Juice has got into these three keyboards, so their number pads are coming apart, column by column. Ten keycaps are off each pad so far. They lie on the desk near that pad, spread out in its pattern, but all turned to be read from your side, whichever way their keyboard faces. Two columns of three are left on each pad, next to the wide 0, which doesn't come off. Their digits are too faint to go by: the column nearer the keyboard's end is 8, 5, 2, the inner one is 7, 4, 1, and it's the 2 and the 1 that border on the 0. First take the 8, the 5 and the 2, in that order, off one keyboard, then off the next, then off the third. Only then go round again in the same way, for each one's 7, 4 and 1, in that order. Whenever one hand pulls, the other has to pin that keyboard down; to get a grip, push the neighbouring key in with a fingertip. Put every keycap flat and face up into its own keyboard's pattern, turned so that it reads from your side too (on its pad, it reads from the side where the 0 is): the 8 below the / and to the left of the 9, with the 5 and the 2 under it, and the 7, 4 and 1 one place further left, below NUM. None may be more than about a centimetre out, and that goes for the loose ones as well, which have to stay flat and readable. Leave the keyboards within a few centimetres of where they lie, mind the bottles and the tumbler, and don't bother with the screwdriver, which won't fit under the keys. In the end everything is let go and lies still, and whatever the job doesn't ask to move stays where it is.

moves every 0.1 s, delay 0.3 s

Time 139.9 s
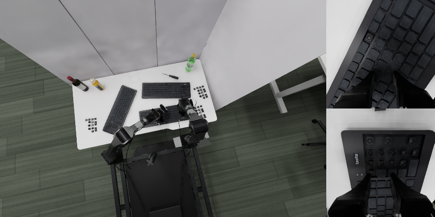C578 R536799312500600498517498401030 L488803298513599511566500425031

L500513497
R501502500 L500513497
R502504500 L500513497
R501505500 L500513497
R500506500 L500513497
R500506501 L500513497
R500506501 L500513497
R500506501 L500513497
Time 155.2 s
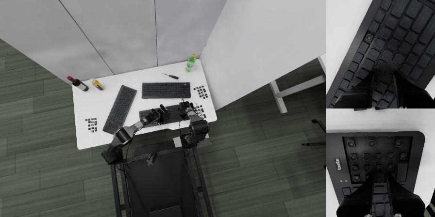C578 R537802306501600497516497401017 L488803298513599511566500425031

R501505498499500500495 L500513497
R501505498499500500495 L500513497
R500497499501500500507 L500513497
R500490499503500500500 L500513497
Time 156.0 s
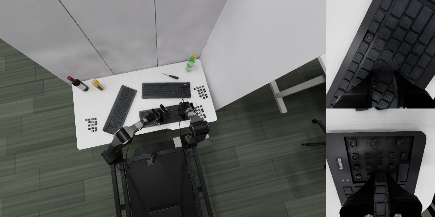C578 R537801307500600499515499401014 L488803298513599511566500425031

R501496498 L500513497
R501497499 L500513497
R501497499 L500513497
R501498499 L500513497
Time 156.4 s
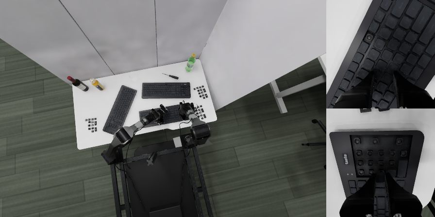C578 R537798307499600504515504401014 L488803298513599511566500425031

R501498499 L500513497
L500513497
L500513497
L500513497
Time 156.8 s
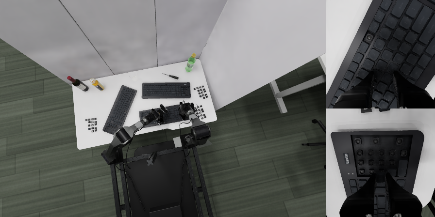C578 R537798307499600504515504401014 L488803298513599511566500425031

L500513497
L500513497
L500513497
R512497499501498499500 L500513497
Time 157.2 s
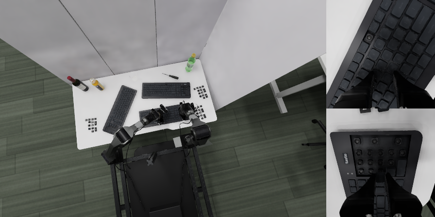C578 R537797307499600504515504401014 L488803298513599511566500425031

R524494499502496499500 L500513497
R533495497501495498500 L500513497
R537498497500494498500 L500513497
R538500496499494498500 L500513497
R538500497498494498500 L500513497
R537502497497494498500 L500513497
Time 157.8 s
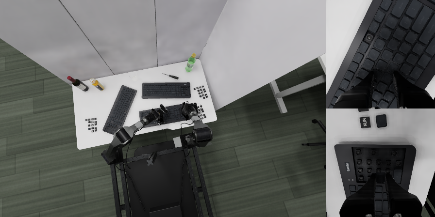C578 R544796306499600505518505402014 L488803298513599511566500425031

R534503497497495498500 L500513497
R525502500498496498500 L500513497
R521504502498496499500 L500513497
R519505503497496500500 L500513497
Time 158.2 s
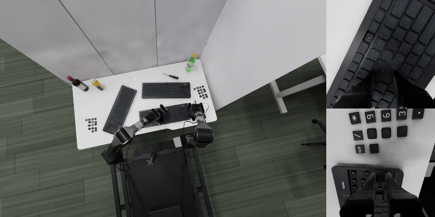C578 R556796305500600503522503403014 L488803298513599511566500425031

R518506503497496500500 L500513497
R515505503497496500500 L500513497
R513505503498496500500 L500513497
R509503503499497500500 L500513497
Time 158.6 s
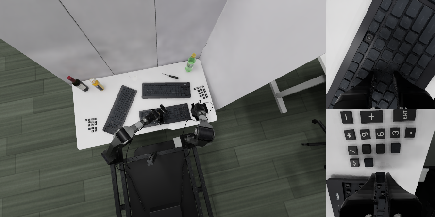C578 R562798304501600500525499403014 L488803298513599511566500425031

R506505503 L500513497
R504507504 L500513497
R504509504 L500513497
R503509505 L500513497
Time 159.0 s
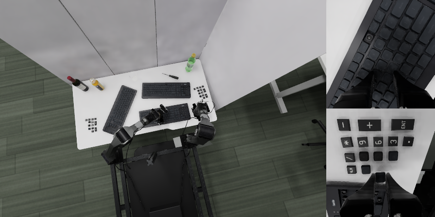C578 R565799304500600497528497404014 L488803298513599511566500425031

R503506504 L500513497
R502505503 L500513497
R502504502 L500513497
R502503501 L500513497
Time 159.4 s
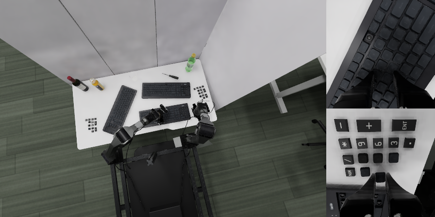C578 R565801304500600496528496404014 L488803298513599511566500425031

R502503501 L500513497
R502503501 L500513497
R502503501 L500513497
R501502501 L500513497
L500513497
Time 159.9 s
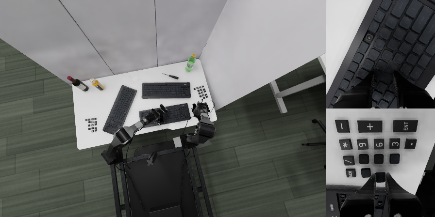C578 R566801304500600497528497404014 L488803298513599511566500425031

L500513497
L500513497
L500513497
L500513497
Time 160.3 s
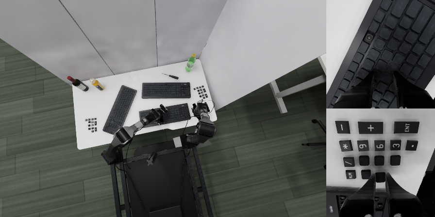C578 R566802304500600497529497404014 L488803298513599511566500425031

R500501500 L500513497
R500503500 L500513497
R500505500 L500513497
R500505500 L500513497
R500505500 L500513497
R500504500 L500513497
R500503500 L500513497
R500502500 L500513497
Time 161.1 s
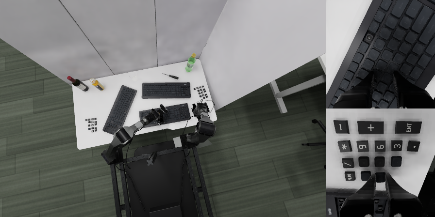C578 R566803304500600497529497404014 L488803298513599511566500425031

R501501500500501500514 L500513497
R500501499 L500513497
R500500499500501500496 L500513497
R500500500500500500493 L500513497
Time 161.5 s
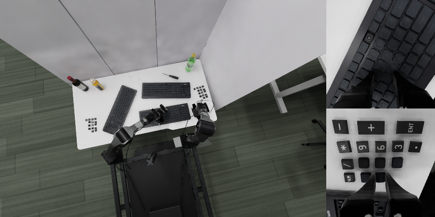C578 R566804304500600497529497404017 L488803298513599511566500425031

L500513497
L500513497
L500513497
L500513497
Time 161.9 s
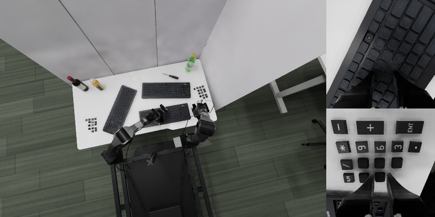C578 R566804304500600497529497404019 L488803298513599511566500425031

R500493500503500499500 L500513497
R500486500506500498500 L500513497
R490481499507503498500 L500513497
R479479499507505499500 L500513497
R470482498504507501512 L500513497
R466485497502507502512 L500513497
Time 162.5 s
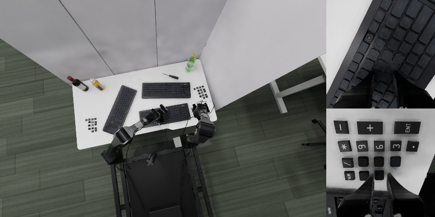C578 R566802304501600500529500404019 L488803298513599511566500425031

R463490495499506503506 L500513497
R461493494498506503500 L500513497
R461496494496505503500 L500513497
R464497495496505502500 L500513497
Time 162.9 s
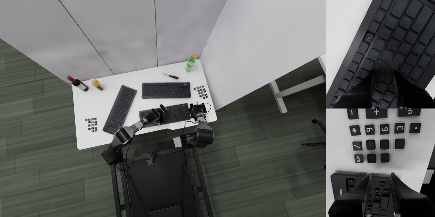C578 R558796305503600506524505403030 L488803298513599511566500425031

R473497497496504502500 L500513497
R477498498496504501500 L500513497
R480499499496503501500 L500513497
R481500499496503501500 L500513497
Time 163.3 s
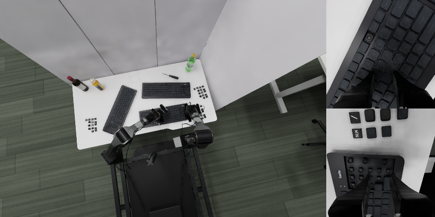C578 R546796303501600503521502402030 L488803298513599511566500425031

R483500499497503501500 L500513497
R485499499497503501500 L500513497
R489499500498503501500 L500513497
R492501500 L500513497
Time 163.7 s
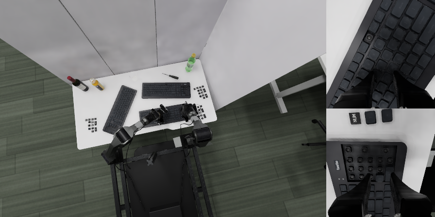C578 R540796303501600499518499402030 L488803298513599511566500425031

R495504500 L500513497
R495506501 L500513497
R496506501 L500513497
R496504501 L500513497
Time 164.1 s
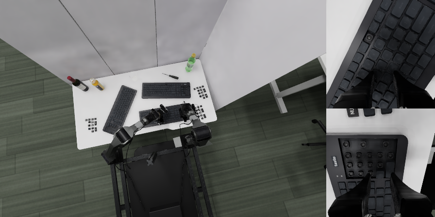C578 R539797302501600497517497401030 L488803298513599511566500425031

R496502499 L500513497
R496501498 L500513497
R497501498 L500513497
R497501498 L500513497
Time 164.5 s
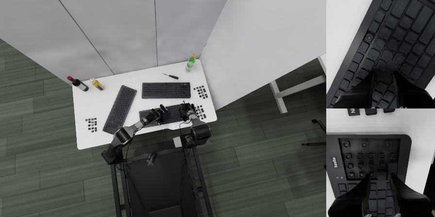C578 R539799303501600498517498401030 L488803298513599511566500425031

R497501498 L500513497
R498501499 L500513497
L500513497
L500513497
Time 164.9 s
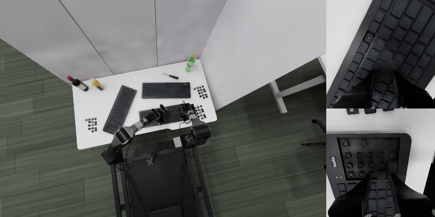C578 R538799303501600497516497401030 L488803298513599511566500425031

L500513497
L500513497
L500513497
L500513497
R500502500 L500513497
R500504500 L500513497
R500505500 L500513497
R500505500 L500513497
R500505500 L500513497
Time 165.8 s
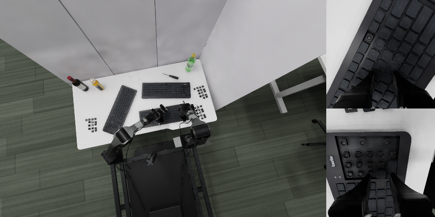C578 R538800302501600496516496401030 L488803298513599511566500425031

R500506500 L500513497
R500506499 L500513497
R500505499 L500513497
R501505498 L500513497
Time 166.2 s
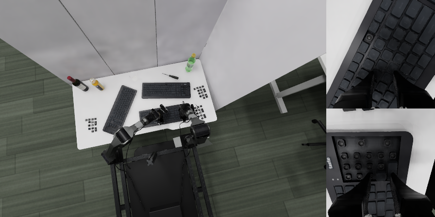C578 R538801302500600497516497401030 L488803298513599511566500425031

R501505497 L500513497
R501503497 L500513497
R501503497 L500513497
R501503497 L500513497
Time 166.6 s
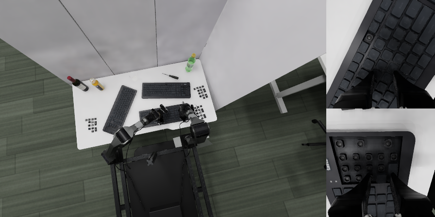C578 R538802302500600498516498401030 L488803298513599511566500425031

R501503497 L500513497
R501503496499500499495 L500513497
R501503496499500499495 L500513497
R501503496499499500493 L500513497
R501503497499499500493 L500513497
R501503498499499500493 L500513497
R501503499500499500493 L500513497
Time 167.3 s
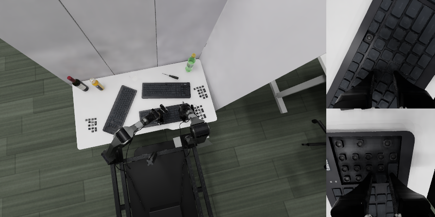C578 R538802302500600497515497401026 L488803298513599511566500425031

R501503499500499500493 L500513497
R501503499500499500493 L500513497
R501503498499499500494 L500513497
R501503498499499500495 L500513497
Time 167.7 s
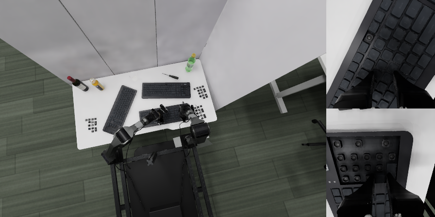C578 R538802302500600497515497401016 L488803298513599511566500425031

R501503498499499500495 L500513497
R501496499501499500507 L500513497
R500488500504499501500 L500513497
R500485499505500501500 L500513497
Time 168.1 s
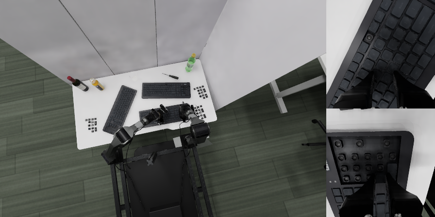C578 R538802302500600497515497401015 L488803298513599511566500425031

R500482500507500501500 L500513497
R500485500505500501500 L500513497
R500491500 L500513497
R501494500 L500513497
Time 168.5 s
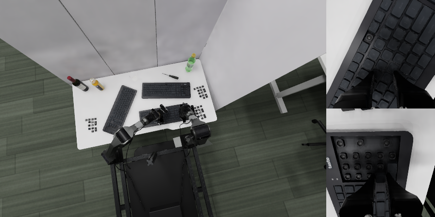C578 R538800302499600503516503401015 L488803298513599511566500425031

R501495500 L500513497
R501495500 L500513497
R501495500 L500513497
R501496500 L500513497
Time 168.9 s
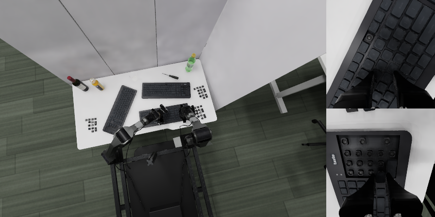C578 R538799302499600504516504401015 L488803298513599511566500425031

R500497500 L500513497
R500498501 L500513497
R500499502 L500513497
R500499502 L500513497
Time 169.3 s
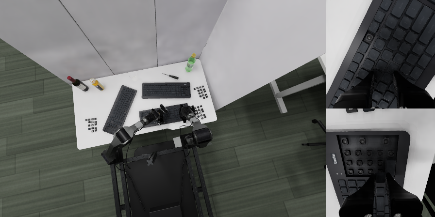C578 R538798302499600504516504401015 L488803298513599511566500425031

R499499502 L500513497
R499499502 L500513497
L500513497
L500513497
L500513497
L500513497
L500513497
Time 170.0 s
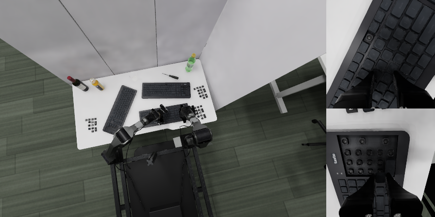C578 R538797302499600504516504401015 L488803298513599511566500425031

L500513497
R513497498501498499500 L502504498499501500500
R525495497502496499500 L504494500501501499500
R535496495501494498500 L503489499502501498500
R539499491499493497500 L503483499502501497500
R539502489498493496500 L503479499503501497500
R539503489497494496500 L503477499503501497500
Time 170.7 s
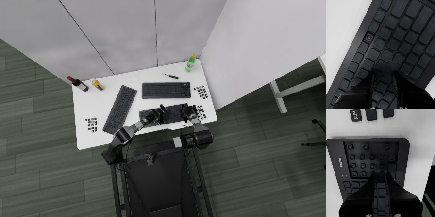C578 R542795303498600507516507402015 L488803298513599511566500425031

R539504489496494497500 L503481499502501497500
R536505490495494498500 L503487499
R526505492496495499500 L503491498
R520507494495495500500 L502493498
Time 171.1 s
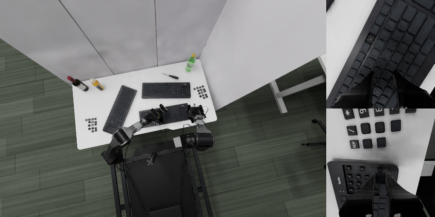C578 R554795301501600506521506402015 L488799298515598513566500425031

R518508496495495500500 L502493498
R517508497495495500500 L502493498
R515507497496496500500 L502494499
R512506498496497500500 L502496498
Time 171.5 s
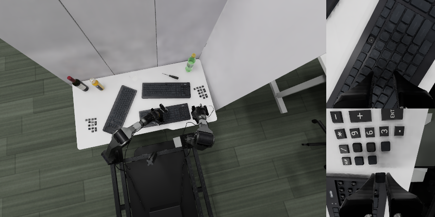C578 R563796299501600502524502403015 L488798298516598513566500425031

R509505498497497500500 L501498498
R505507498498498500500
R503509498
R502510499
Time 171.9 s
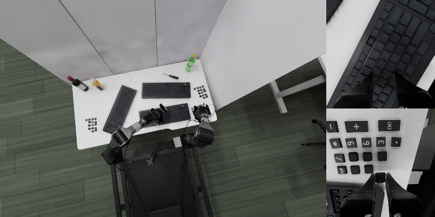C578 R567798299501600499527499404015 L489796298517598514565500424031

R502511499
R501509498
R501507497
R501505496
